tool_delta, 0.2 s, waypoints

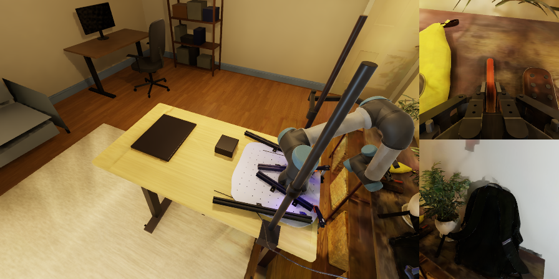R 1139 1025 720, 71 67 -21, -28 -1 -96, 11. Camera 1351, 0 69 72, 100 0 0

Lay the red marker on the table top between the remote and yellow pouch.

R497500503500500500489
